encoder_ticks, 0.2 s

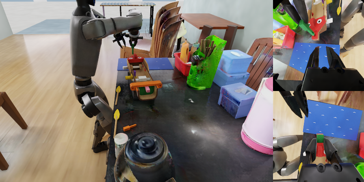R joints -110 -17 77 21 85 63 12, 274 109 183, 10 47 -88, 98 -20 0, 16. L joints -67 89 -96 22 -43 -55 -50, 239 196 155, 13 -74 -66, -91 18 -38, 18. Camera -124 -886 519, 33 78 -54, 92 -39 0
796,1852,2926,2283,3021,2760,2185,16,1287,3058,960,2301,1561,1420,1479,18

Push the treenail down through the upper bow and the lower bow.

790,1850,2925,2302,3025,2771,2191,0,1287,3058,960,2301,1561,1420,1479,17
